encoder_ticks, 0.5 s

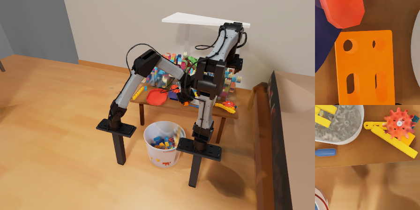R joints -12 77 98 -83 -5 -11, 279 -273 603, 47 0 -88, 0 -100 0, 98. L joints -48 124 88 -37 -19 -79, 354 -84 314, 42 1 -91, 50 -84 23, 32. Camera -661 -246 998, 77 27 -57, 33 -94 0
1911,2925,3161,1105,1986,1928,98,1500,3463,3050,1631,1837,1153,32

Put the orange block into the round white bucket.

1911,2925,3161,1105,1986,1928,98,1483,3442,3112,1543,1833,1138,0
